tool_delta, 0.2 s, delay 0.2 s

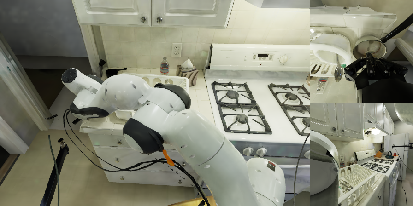R -327 736 736, 4 89 45, -100 2 5, 9. Camera 837, 0 71 71, 100 0 0

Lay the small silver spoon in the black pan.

R506519565498490500492
